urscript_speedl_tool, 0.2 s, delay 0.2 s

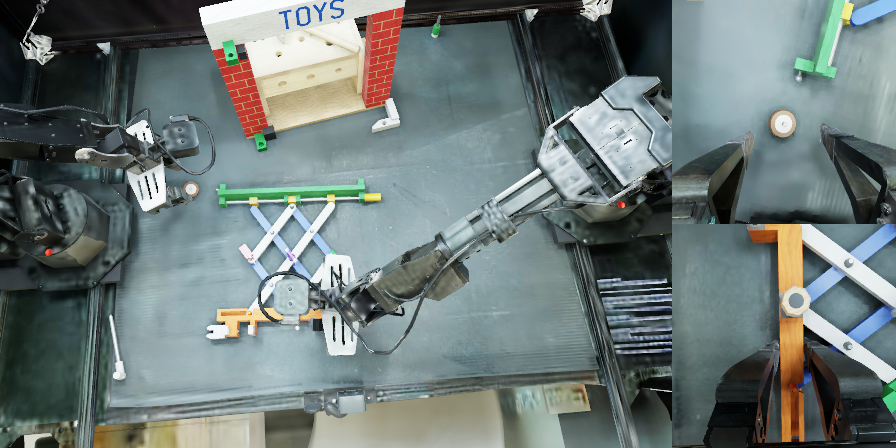R -47 796 110, -50 87 -1, -2 0 100, 19. L -286 769 338, 33 94 12, 32 1 -95, 55. Camera 818, -1 95 32, 100 1 0

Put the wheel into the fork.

speedl(in_tool([0.000, 0.000, 0.000, 0.00, 0.00, 0.00]), a=5) # right
rq_move(203) # right
speedl(in_tool([0.002, 0.003, -0.001, 0.00, 0.00, 0.00]), a=5) # left
rq_move(19) # left
